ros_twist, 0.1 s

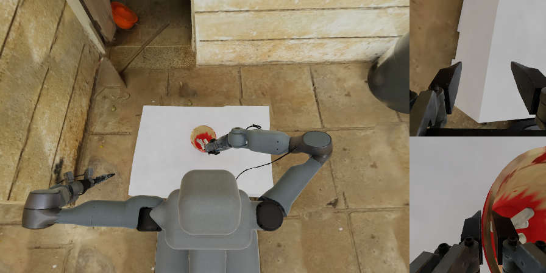R 371 16 321, 4 54 -84, 91 32 26, 11. L 222 571 289, 45 -46 -77, 16 -80 58, 50. Camera -15 10 1568, 36 1 -93, 1 -100 0

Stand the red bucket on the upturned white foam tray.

right_twist: {linear: {x: 0.005, y: 0.003, z: -0.003}, angular: {x: 0.00, y: 0.00, z: 0.00}}
right_gripper: {position: 0.000}
left_twist: {linear: {x: 0.000, y: 0.000, z: 0.000}, angular: {x: 0.00, y: 0.00, z: 0.00}}
left_gripper: {position: 0.050}
